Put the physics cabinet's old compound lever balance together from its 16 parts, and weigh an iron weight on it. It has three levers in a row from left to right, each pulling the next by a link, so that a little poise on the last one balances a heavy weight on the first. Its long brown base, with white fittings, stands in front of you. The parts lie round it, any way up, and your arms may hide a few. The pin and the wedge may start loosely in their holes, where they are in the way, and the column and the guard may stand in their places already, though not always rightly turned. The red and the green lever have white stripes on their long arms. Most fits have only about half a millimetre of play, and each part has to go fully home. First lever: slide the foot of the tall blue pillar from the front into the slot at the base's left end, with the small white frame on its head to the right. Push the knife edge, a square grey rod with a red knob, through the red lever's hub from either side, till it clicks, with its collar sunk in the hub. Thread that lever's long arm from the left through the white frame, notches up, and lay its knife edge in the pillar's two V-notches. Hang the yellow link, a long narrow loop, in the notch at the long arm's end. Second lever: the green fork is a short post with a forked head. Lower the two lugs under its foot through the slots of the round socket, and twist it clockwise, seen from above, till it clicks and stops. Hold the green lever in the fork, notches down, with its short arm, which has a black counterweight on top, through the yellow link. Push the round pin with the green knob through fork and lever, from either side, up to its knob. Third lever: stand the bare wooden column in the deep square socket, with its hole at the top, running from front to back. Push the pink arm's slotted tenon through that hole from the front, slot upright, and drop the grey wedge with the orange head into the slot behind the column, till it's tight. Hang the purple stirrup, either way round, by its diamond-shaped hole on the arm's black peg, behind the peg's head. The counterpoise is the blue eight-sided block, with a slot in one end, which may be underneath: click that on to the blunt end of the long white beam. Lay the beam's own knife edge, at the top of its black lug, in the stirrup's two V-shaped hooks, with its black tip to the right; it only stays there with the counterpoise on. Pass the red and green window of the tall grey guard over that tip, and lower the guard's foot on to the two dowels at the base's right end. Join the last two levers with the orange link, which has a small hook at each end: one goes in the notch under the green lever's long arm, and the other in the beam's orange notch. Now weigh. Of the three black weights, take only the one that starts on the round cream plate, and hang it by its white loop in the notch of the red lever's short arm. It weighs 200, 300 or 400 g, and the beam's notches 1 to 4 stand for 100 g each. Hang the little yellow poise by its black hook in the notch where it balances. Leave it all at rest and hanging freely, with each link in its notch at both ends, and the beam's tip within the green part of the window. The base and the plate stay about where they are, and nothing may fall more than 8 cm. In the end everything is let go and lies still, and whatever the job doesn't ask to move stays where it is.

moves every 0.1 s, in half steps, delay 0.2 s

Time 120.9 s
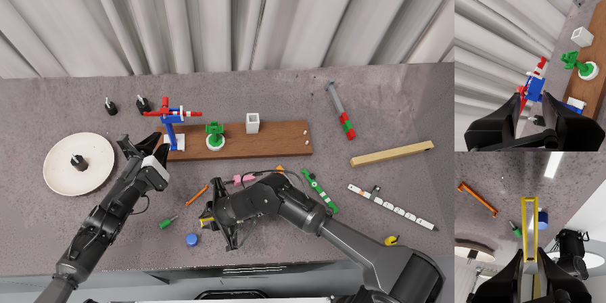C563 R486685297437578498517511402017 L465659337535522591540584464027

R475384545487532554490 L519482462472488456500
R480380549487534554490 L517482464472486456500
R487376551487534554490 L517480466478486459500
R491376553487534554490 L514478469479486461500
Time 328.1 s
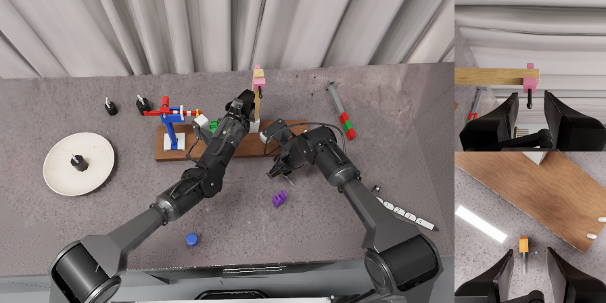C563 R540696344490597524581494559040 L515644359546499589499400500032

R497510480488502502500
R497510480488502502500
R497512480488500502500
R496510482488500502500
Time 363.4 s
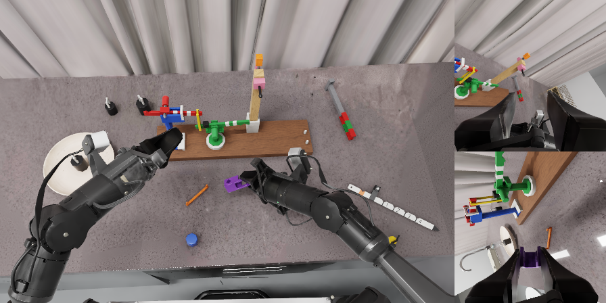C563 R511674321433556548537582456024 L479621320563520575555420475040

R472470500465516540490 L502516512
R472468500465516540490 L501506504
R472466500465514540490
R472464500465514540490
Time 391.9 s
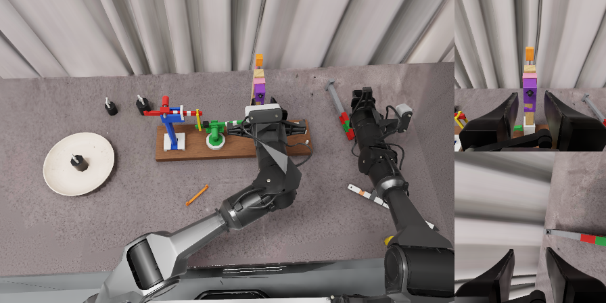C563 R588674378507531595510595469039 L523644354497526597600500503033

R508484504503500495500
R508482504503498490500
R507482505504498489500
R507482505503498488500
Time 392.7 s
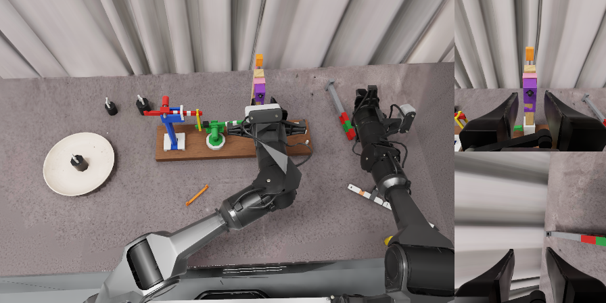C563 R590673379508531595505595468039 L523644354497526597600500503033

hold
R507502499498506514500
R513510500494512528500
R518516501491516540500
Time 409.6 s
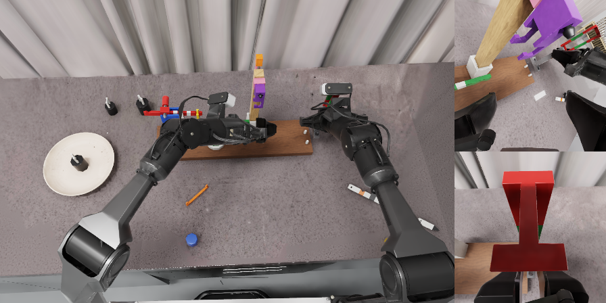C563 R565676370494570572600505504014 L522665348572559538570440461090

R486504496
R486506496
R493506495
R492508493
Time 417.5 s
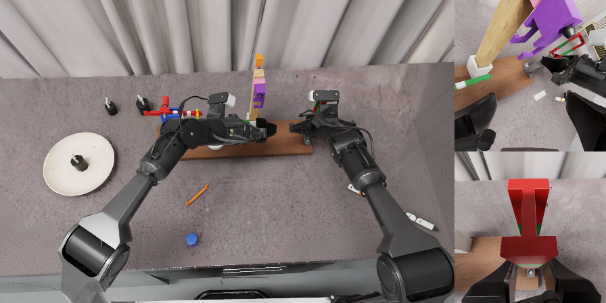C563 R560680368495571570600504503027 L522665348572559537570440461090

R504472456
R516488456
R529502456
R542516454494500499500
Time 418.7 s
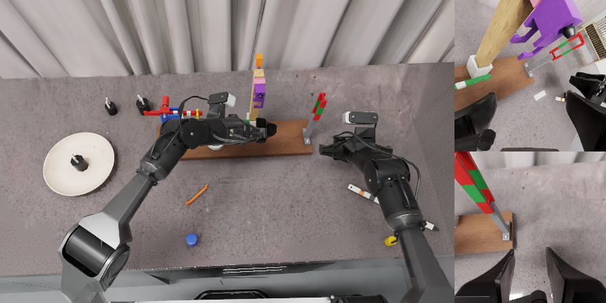C563 R577676347500575567600504495038 L522665348572559537570440461090

R560566457472528507500
R553564458475526507500
R552566453473528508500
R556566448472530507500
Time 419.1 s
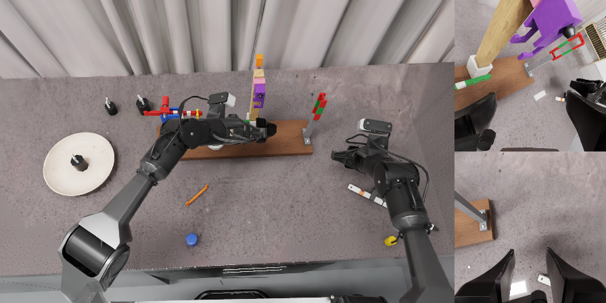C563 R586683341506581558598506481038 L522665348572559537570440461090

R550562450472528507500
R544558450474526506500
R538554452475524507500
R534552453477520506500
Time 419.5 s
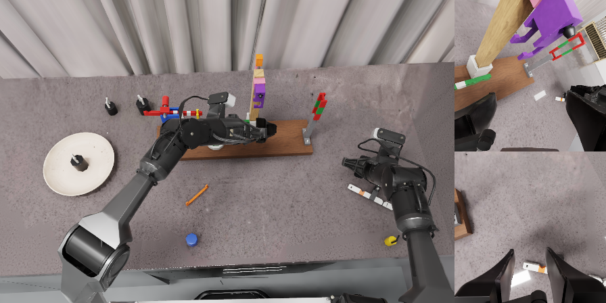C563 R594689334512586549594506466038 L522665348572559537570440461090

R528548458478518505500
R521542465481514505500
R518540468481512505500
R515538470481510505500
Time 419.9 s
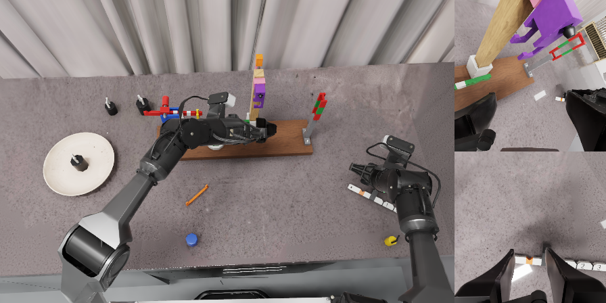C563 R599692329515589542590506456038 L522665348572559537570440461090

R514540469481510505500
R511540469481510505500
R511540469481510505500
R512540467481510505500
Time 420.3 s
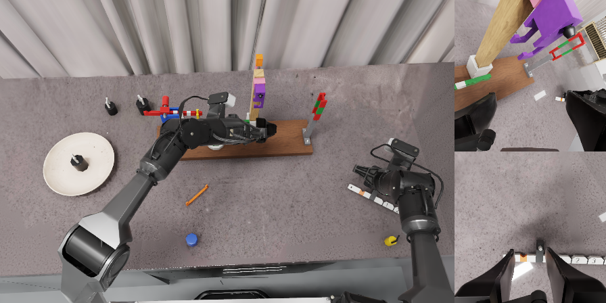C563 R601693327516591539587505452038 L522665348572559537570440461090

R510536471482506504500
R507534477484504502500
R502532480485502504500
R502530480485502504500
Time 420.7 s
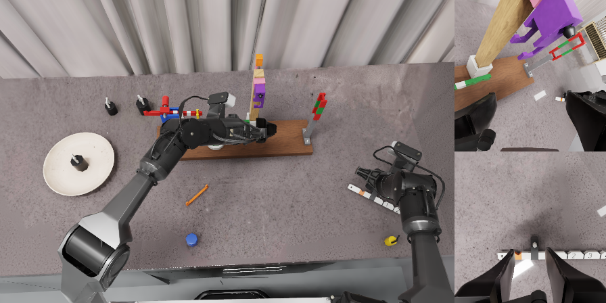C563 R602695325517592537585505448038 L522665348572559537570440461090

R501530482485502504500
R501530482485502504500
R500528484487502503500
R501520492491500502500
R499512496
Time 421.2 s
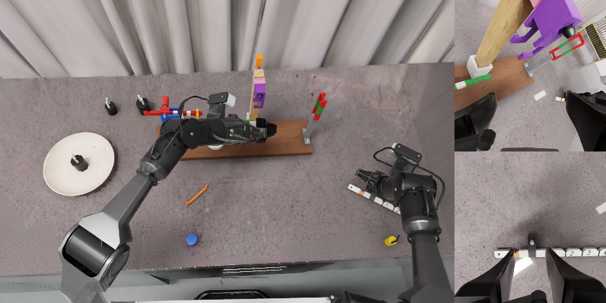C563 R602696323517593534585504447038 L522665348572559537570440461090

R500506497
hold
hold
R502518506
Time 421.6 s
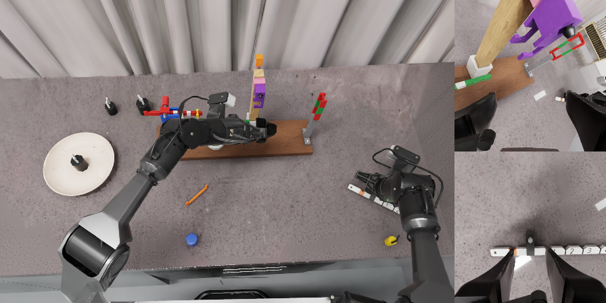C563 R602698322516594531585503447038 L522665348572559537570440461090

R504530512
R508536517
R508522517
R507516515
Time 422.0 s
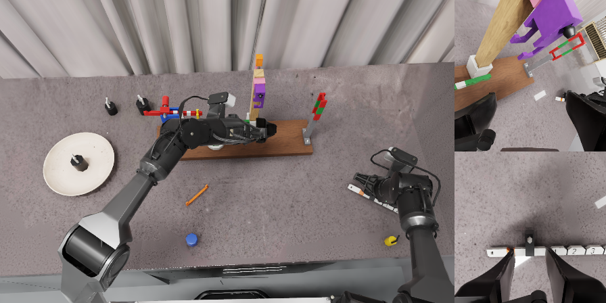C563 R603702322515595529585502447038 L522665348572559537570440461090

R507514515
R507514515506500501500
R507512515
R506512513
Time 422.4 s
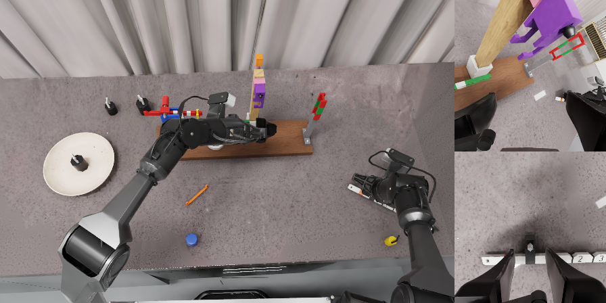C563 R603706323515595529585502447038 L522665348572559537570440461090

R503512513
R501510514
R500504513
R500500510
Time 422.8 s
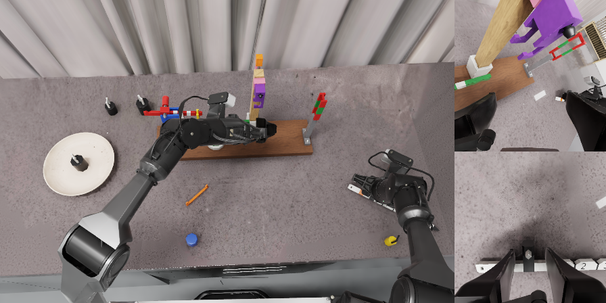C563 R604709324515595529585502448038 L522665348572559537570440461090

R499496508
R501496507
R499494508
R499494508
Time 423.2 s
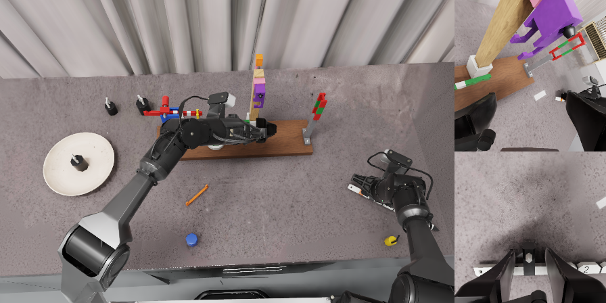C563 R604710325515595529585503448038 L522665348572559537570440461090

R499496506
R498496504
R500496503
hold
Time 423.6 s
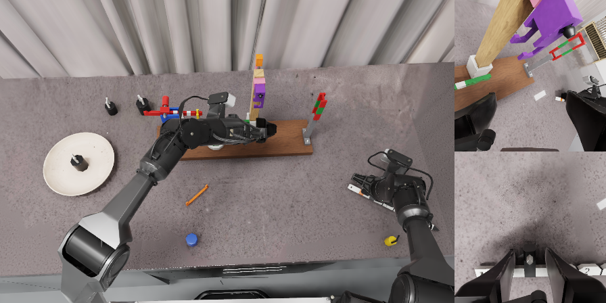C563 R604709325515594530585503448038 L522665348572559537570440461090

hold
R500498500500498500463
R500498500500498500463
R501498502500498500477
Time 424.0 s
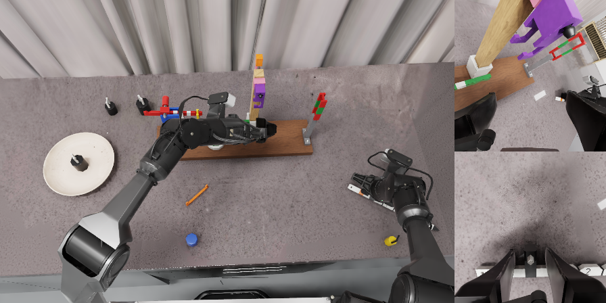C563 R604709325515594530585504448031 L522665348572559537570440461090

R500498500500500500487
R500498500500500500487
R500498500500500500487
hold
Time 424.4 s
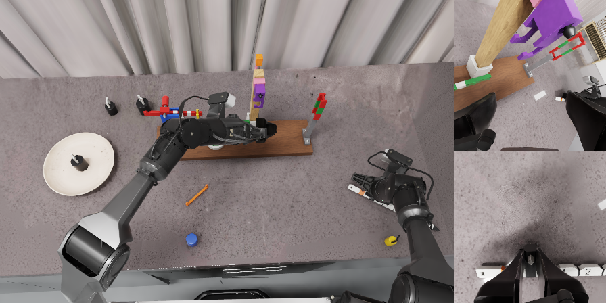C563 R604709325515594531585504448014 L522665348572559537570440461090

hold
R500482500
R500468500
R500456497
R500454497
R499470496
R499486496
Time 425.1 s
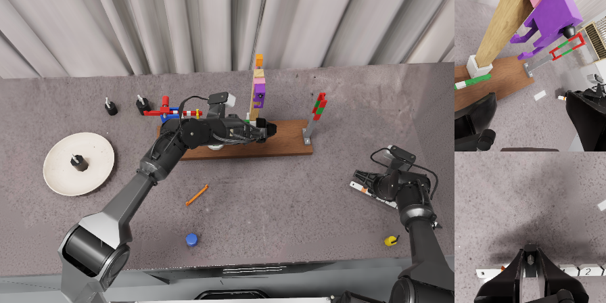C563 R604704326515594531585504448014 L522665348572559537570440461090

R499496496
hold
hold
hold
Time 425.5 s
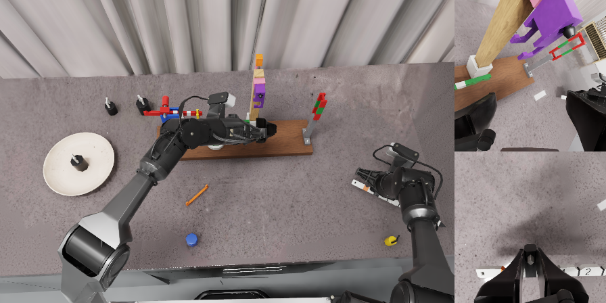C563 R604702326515594531585504448014 L522665348572559537570440461090

R480492503502496503490 L498504484494498502462
R459486510508490507490 L494506469487494503462
R434480514514484512490 L486514450478492507476
R417476517517480515490 L481518434475490510495
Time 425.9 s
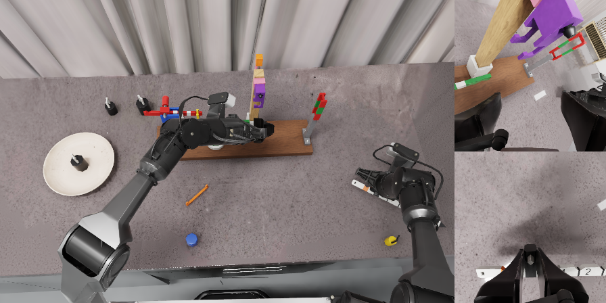C563 R604701326514594532585505448014 L522665347571559537570440462067

R420480515515482516490 L480518437477490510500
R419478513515482516490 L476526435477490513500
R417476512518482516490 L471534434477488516500
R415474511519480518490 L468538434476488519500
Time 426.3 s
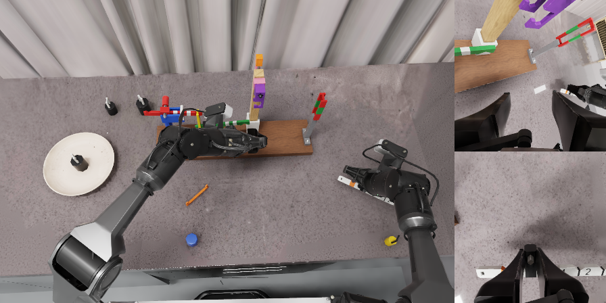C563 R592697328504592540589515457014 L520667339567566533574438474052

R412472508521480519490 L464544432476488521500
R411470507519480521490 L458548431476488521500
R414470504518482519490 L456550435476488521500
R414468501519482521490 L452554436477488523500
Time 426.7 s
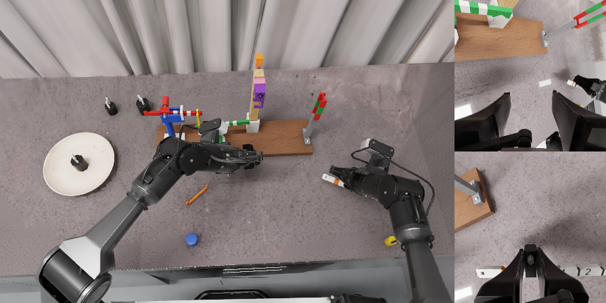C563 R579692329491588547591526469014 L515671329559575529580442486052

R413464500520482522490 L449558436477486526500
R416464497519482521490 L449558439479486525500
R417462495517482522490 L444558439477486526500
R419460491519482524490 L440560440478484527500
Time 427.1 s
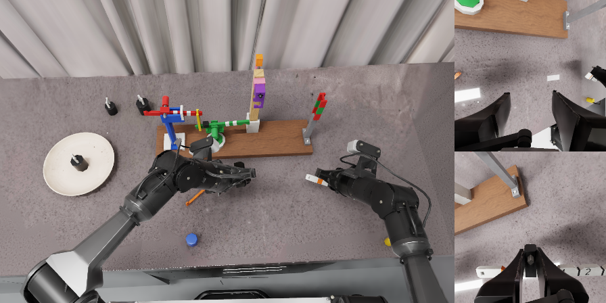C563 R566686328477582553591537481014 L509676318550583524586449497052

R423462490517484525490 L440560440478486527500
R423458487517484525490 L436562441480484529500
R422456482516482526490 L430564441481482531500
R425458483516484526490 L430562443481482531500
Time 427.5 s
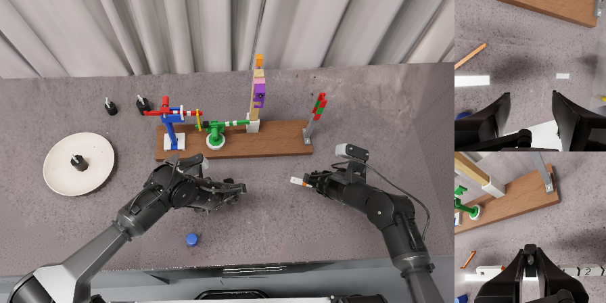C563 R554680325463574557588548495014 L501681309540590519590457509052

R431458481514484524490 L429562449481482531500
R439462482511488524490 L433558454484484531500
R448466485510490523490 L438554460487486528500
R456470489509492521490 L444550465488488527500
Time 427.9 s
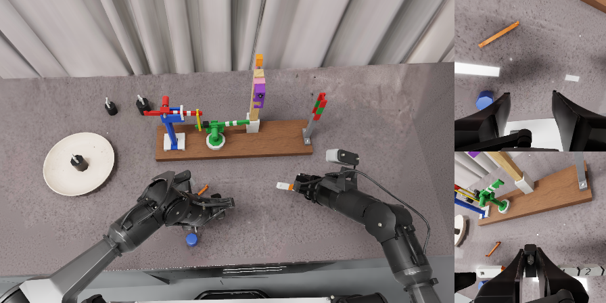C563 R543674321450565557582556508014 L493687301530594515592467521052

R465478495505496516490 L452544474489492524500
R472482497504496515490 L454542478490494523500
R476486499504498515490 L458540480490494523500
R477486500503498513490 L458540480490494523500
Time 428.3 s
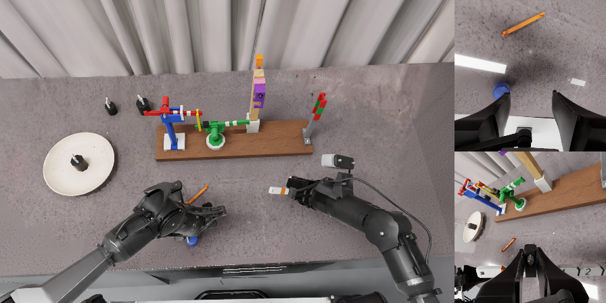C563 R537669318443559557578561515014 L488690297525596514592472528052

R477486500503498513490 L459538481490496523500
R478486502503498513490 L458538482490496523500
R478486502503500513490 L459538484490496523500
R480488501502500512490 L461540483490496523500
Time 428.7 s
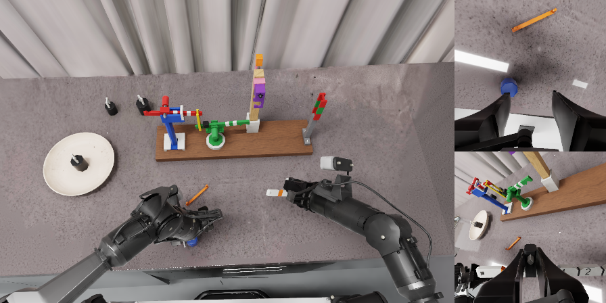C563 R535668316440556557576563518014 L486691295522597513592475531052

R484490505499502511490 L465538485492498522500
R488494507499502511490 L467534488492500522500
R490496510497502510490 L470532491493500521500
R493496511499502508490 L471532492492500519500
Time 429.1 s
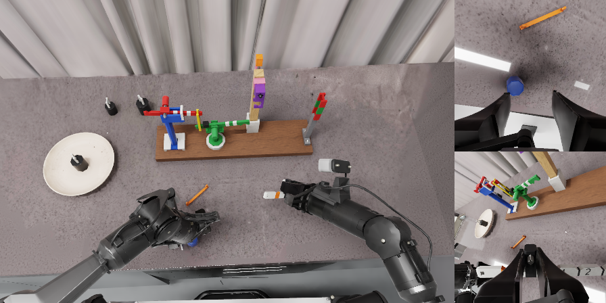C563 R533666315437554556574564521014 L484692294520597512591477534052

R493498511499504508490 L472532494492500519500
R493498511499504508490 L474532493492500519500
R495500509498504507490 L477528493494500518500
R495502507 L485522497494500512500
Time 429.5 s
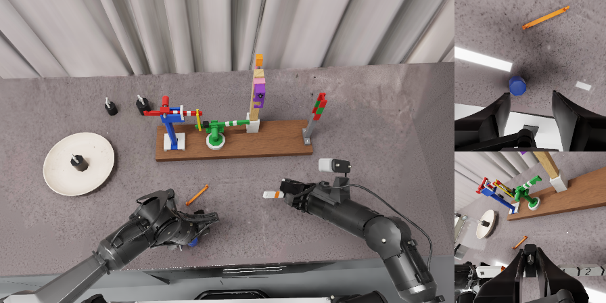C563 R533666315436553556573565521014 L483693293518598512592479534052

R495504504 L492512499498500507500
R497504502 L496506498
hold
hold
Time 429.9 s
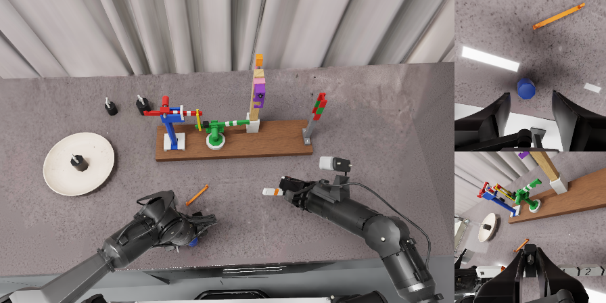C563 R533665316436551557572567520014 L481695293512599510593485534052

hold
hold
L500514500495500504500
L500530500492498506500
L500526500492498506500
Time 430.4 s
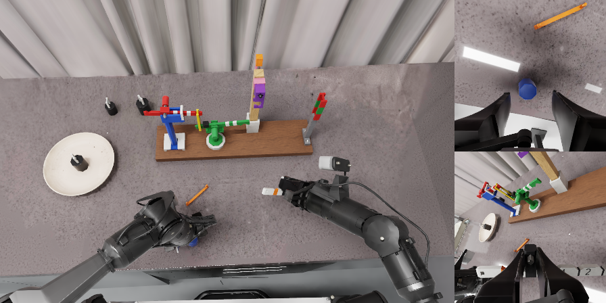C563 R532666316436552557571567519014 L480696293512599510593486534052

L500528500494496505500
L502526503495496504500
L502528503494496505500
L502518503
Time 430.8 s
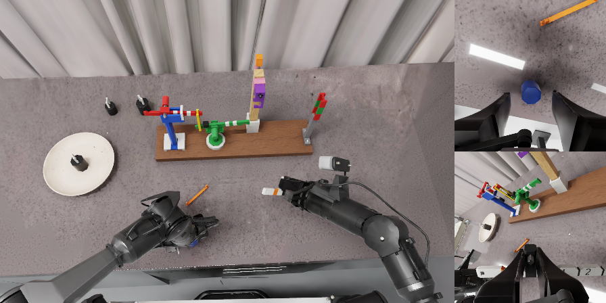C563 R532666316436552557571567519014 L480700292507600505593491535052

L501516502
L501514502497496500500
L501516502496496501500
L501518502494496502500
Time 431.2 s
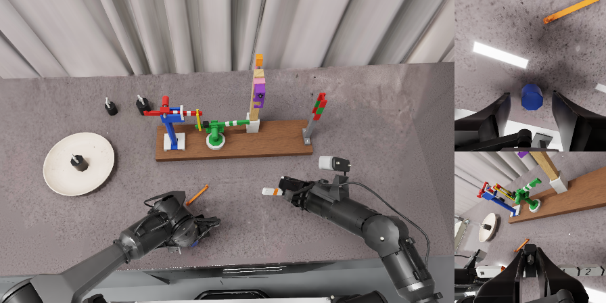C563 R532666316436552557571567519014 L480704292505600503593494536052

L501518502495496504500
L501512502
L501506502
hold
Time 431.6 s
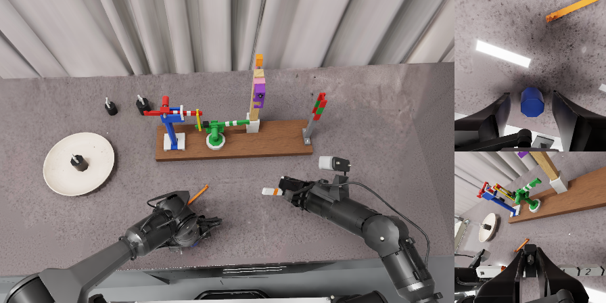C563 R532666316436552557571567519014 L480707293503600501593497537052

hold
hold
L498500501499498498460
L498500501499498498460
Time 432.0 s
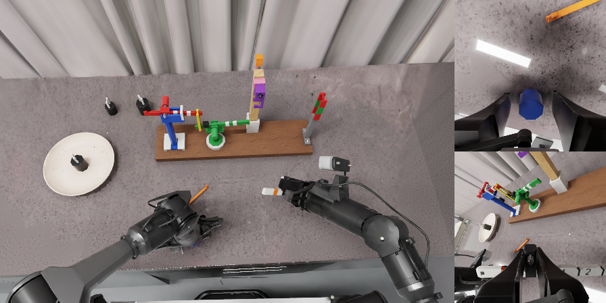C563 R532666316436552557571567519014 L481707293503600501593497538052

L500500500499498498462
L502500499500500500473
L502500499500500500473
L500500497500500500473
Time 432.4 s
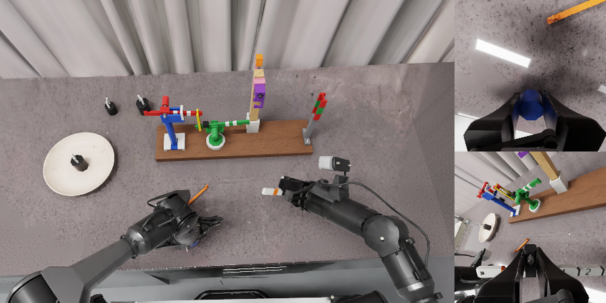C563 R532666316436552557571567519014 L480707293503600501592497538028

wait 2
L500484500502500496490
L500470500505500493490
L500456500508500491490
L500448500510500490490
L500458500507500492490
L501472502505500496490
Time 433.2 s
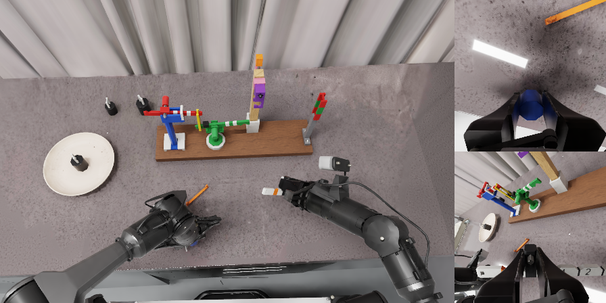C563 R532666316436552557571567519014 L480704293506600503592494539028

L502484503
L502488503
L502488503
L502488503
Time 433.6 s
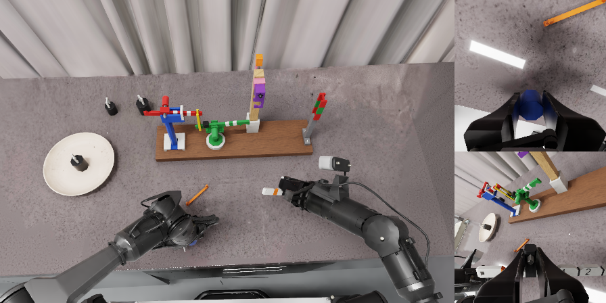C563 R532666316436552557571567519014 L480701293507600504592492539028

L502490503
L501492502
L501496502
hold
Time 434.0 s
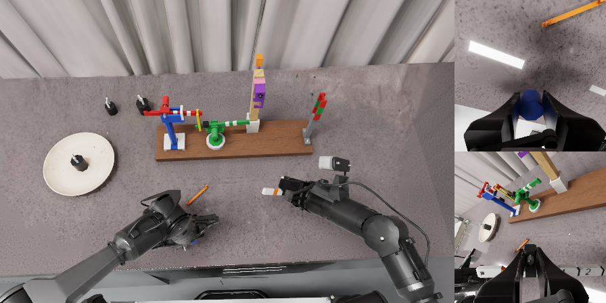C563 R532666316436552557571567519014 L480700293508600505592491539027

hold
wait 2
L514488504501502492490
R499498498 L527478509502504483490
L545458515503506472490
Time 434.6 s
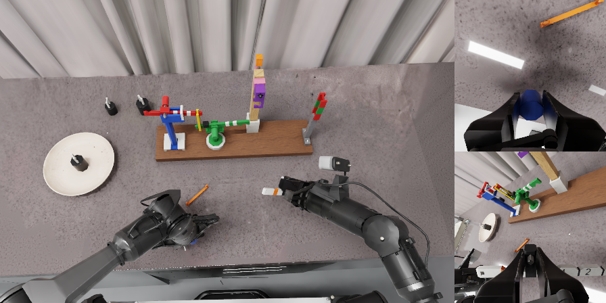C563 R532666316436552557571567519014 L481700293508600505592490539027

L559444520505506465490
L551450519505504468490
L552444520508504465490
L554438523510506464490
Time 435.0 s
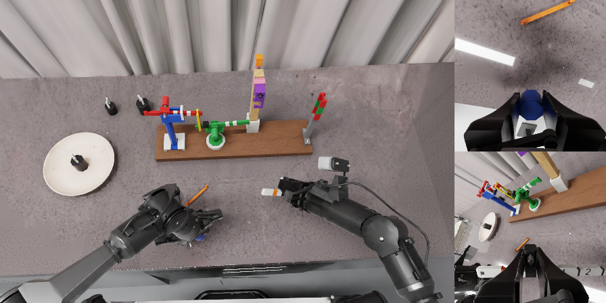C563 R532666316436552557571567519014 L486694294520598506591480536027

L554436526511506463490
L555428528513506462490
L555420528515504460490
L552420527516504462490
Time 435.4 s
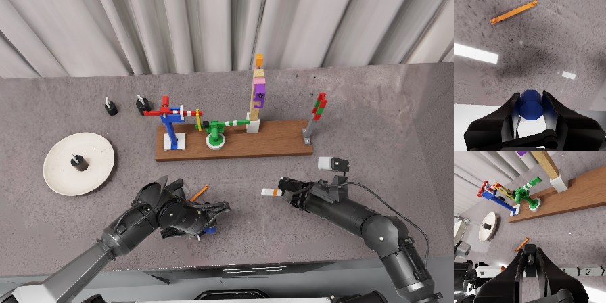C563 R532666316436552557572567519014 L493685297535593508588465533027

L550414527517504461490
L548408528519504459490
L545408528519502459490
L545402528520502458490
